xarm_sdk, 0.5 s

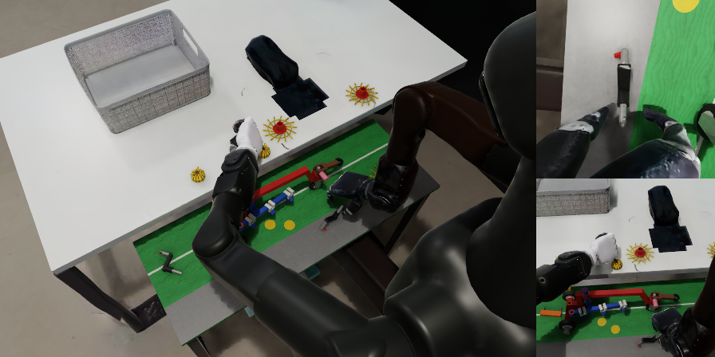R 367 -75 -87, -2 9 -100, 97 24 0, 35, tips 1 85 169, -1 137 184, -14 93 121, -32 100 124, -51 106 119. L 628 100 7, 68 30 -67, 38 -93 -3, 29, tips -4 98 163, -4 150 168, 12 111 112, 28 109 113, 48 110 110. Camera -14 345 882, 48 -26 -84, -47 -88 0
right.set_servo_cartesian([367.5, -74.6, -86.5, -179.8, -5.2, 104.0])
right.set_gripper_position(320)
right.move_thumb(1.1, 85.3, 168.6)
right.move_index(-1.0, 137.5, 183.9)
right.move_middle(-13.7, 92.9, 121.0)
right.move_ring(-32.3, 100.0, 124.0)
right.move_little(-51.2, 106.1, 119.0)
left.set_servo_cartesian([628.5, 99.9, 7.4, -177.8, -47.8, 20.5])
left.set_gripper_position(258)
left.move_thumb(-3.8, 97.7, 163.2)
left.move_index(-4.4, 149.7, 168.4)
left.move_middle(12.1, 110.7, 111.9)
left.move_ring(27.7, 108.9, 113.3)
left.move_little(48.2, 110.0, 110.4)

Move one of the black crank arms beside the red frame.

right.set_servo_cartesian([367.5, -74.6, -86.5, -179.8, -5.1, 104.0])
right.set_gripper_position(376)
right.move_thumb(1.0, 85.8, 168.4)
right.move_index(-1.0, 137.0, 183.8)
left.set_servo_cartesian([632.7, 100.3, 4.4, -178.1, -48.0, 20.9])
left.set_gripper_position(0)
left.move_thumb(-3.5, 103.4, 161.6)
left.move_index(-4.2, 143.4, 166.7)
left.move_middle(12.1, 110.7, 111.8)
